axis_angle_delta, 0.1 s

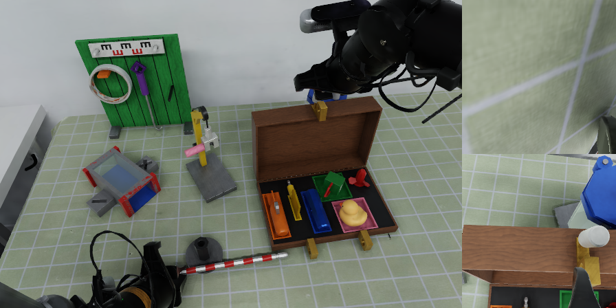R 457 -117 241, 57 8 -82, 16 -99 2, 38. L 246 152 19, 64 -26 -72, 76 11 64, 10. Camera 18 34 588, 66 3 -75, -1 -100 -5

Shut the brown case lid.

right position: 0.4 0.1 1.1; rotation: 0.34 0.61 -0.72 1.6; gripper: 3.8
left position: 0.1 -0.2 0.0; rotation: -0.38 -0.26 -0.89 0.5; gripper: 0.0
